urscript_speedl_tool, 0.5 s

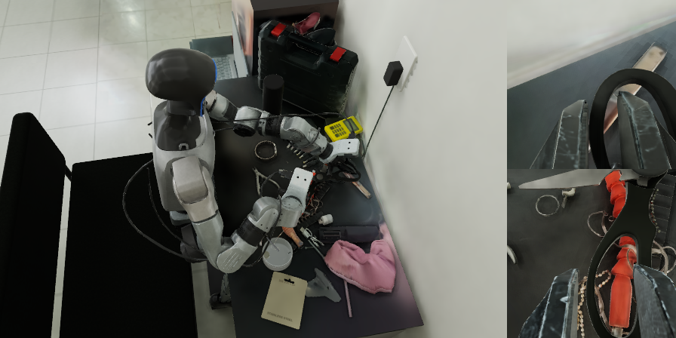R 128 969 514, 29 69 67, 92 -1 -39, 23. L 292 995 607, 79 58 -20, -25 1 -97, 10. Camera 1056, 0 85 52, 100 0 0

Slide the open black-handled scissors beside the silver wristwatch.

speedl(in_tool([0.014, -0.001, -0.060, 0.00, 0.00, 0.00]), a=5) # right
rq_move(183) # right
speedl(in_tool([-0.032, 0.020, -0.045, -0.11, 0.01, 0.07]), a=5) # left
rq_move(255) # left
